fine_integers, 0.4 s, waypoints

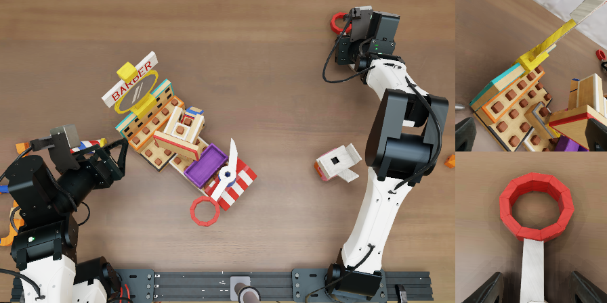R 602 -325 18, 71 6 -70, 8 -100 0, 50. L 265 225 170, 81 -36 -46, -4 -82 57, 79. Camera 32 -2 896, 29 -1 -96, 0 -100 1
60166,-32458,1783,-28689,-1238,-12009,4991,26539,22472,17021,22755,3260,11789,7914

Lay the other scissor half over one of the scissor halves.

61144,-32289,1508,-28726,-1179,-12208,5060,26526,22451,17005,22754,3259,11777,7956
